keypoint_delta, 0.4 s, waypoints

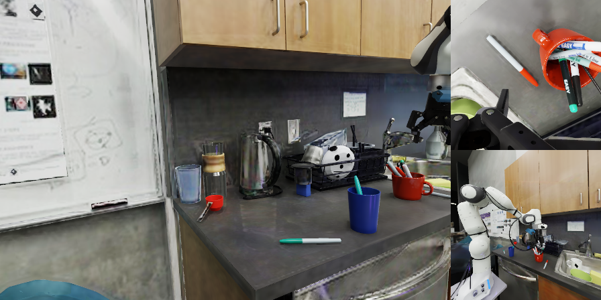R 661 126 818, -7 99 16, -97 -11 24, 88. Camera 313, -1 13 99, 100 6 0

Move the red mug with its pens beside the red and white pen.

R499499500496498502504500499
